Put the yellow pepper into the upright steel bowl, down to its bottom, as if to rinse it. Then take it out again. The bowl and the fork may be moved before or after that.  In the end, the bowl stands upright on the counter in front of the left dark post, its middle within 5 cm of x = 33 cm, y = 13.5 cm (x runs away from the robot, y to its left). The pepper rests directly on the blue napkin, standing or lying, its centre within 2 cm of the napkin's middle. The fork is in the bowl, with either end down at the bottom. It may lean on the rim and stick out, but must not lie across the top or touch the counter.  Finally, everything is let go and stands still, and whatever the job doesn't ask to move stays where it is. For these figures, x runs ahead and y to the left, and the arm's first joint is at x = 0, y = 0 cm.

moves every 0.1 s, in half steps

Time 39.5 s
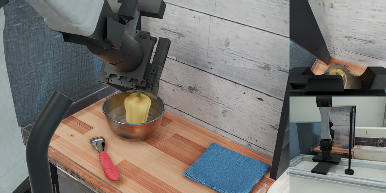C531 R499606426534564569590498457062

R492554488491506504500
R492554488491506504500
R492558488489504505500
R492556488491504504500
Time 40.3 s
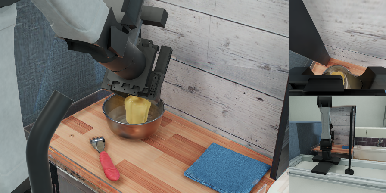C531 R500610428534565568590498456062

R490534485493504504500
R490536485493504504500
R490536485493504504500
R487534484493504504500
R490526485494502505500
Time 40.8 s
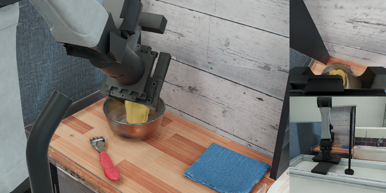C531 R499613426534567566589498455062

R496512493
hold
hold
hold
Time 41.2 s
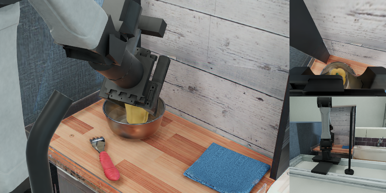C531 R499614426534567565589498455062

R500500500500500500470
R500500500500500500470
R500500500500500500484
R500500500500500500493
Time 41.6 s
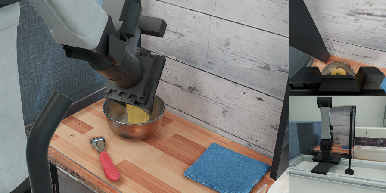C531 R499614426534567566589499455040

R500500500500500500493
R500500500500500500493
R499480498
R499460498
R499426498
R503394505505500497490
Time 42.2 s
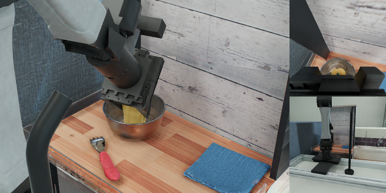C531 R497613422532573560589498455040

R520376513514500493490
R535372516521500492490
R530404514516498492490
R521436512513498494504
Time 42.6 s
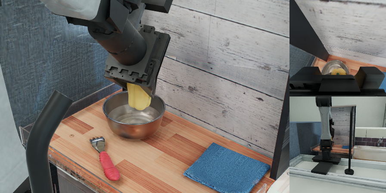C531 R500602422534571562588499453039

R509454513510494493500
R507456514508496494490
R507456514508496494490
R507456514508496494490
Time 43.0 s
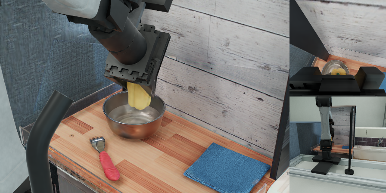C531 R500601422534571562589499454039

R507458514511496495504
R505468511509498496500
R504486504504498498490
hold
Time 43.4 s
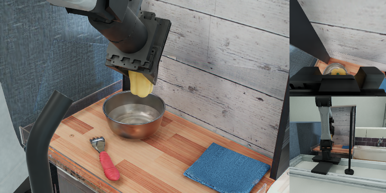C531 R500596423534567566589499455039

hold
R500504500498500501504
hold
R500504500498502501490
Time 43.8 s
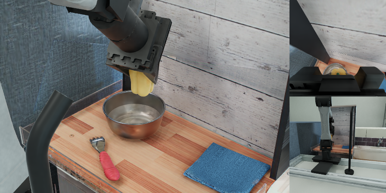C531 R501596424534567566589499455039

R499504498
R499506498
R499506498500502500504
R500504500
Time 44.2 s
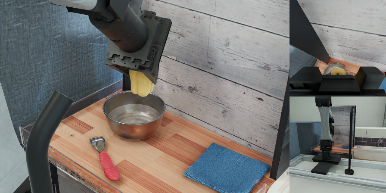C531 R500596423534567566589499455039

R499504498500500500490
R518508482500504500490
R536514464500508500490
R555518445498514501504
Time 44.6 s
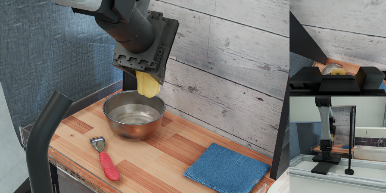C531 R505596421537567565587499451039

R556526434498512501500
R552526429498510501490
R529520450
R528518453500504500504
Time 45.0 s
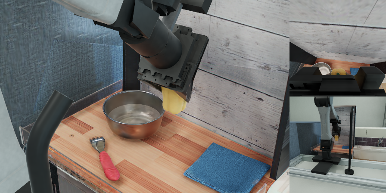C531 R516598412543567560582499443039

R535520449500504500500
R546524435498508501490
R530522449
R529524450498504501490
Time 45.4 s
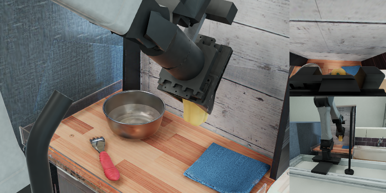C531 R525599404548566558578499437039

R534526447498504501504
R542532436497508504500
R527534451497504504490
R516548461496500506490
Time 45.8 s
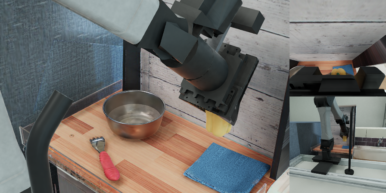C531 R533599397553565555573498432039

R511556468496500506504
R509562464495500507500
R504562467495500507490
R496552475495498507490
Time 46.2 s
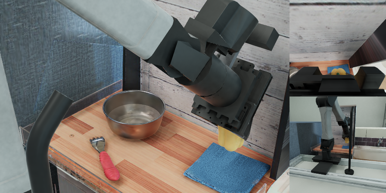C531 R538604393554565554572498430039

R488548481496498506490
R487546487496496506504
R484550486496496506500
R484550486496498509490
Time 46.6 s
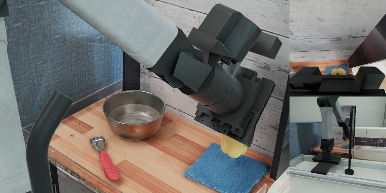C531 R539607392554565554571498430039

R481550485496498509490
R482548487496498506490
R482544487496498506504
R480540487495498507500
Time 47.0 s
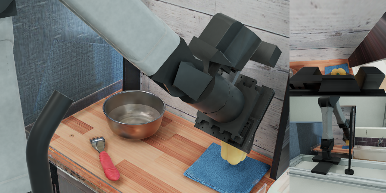C531 R539609392554565553571498430039

R482534487496498506490
R483530488496498506490
R480530487496498506490
R480530487496498506504
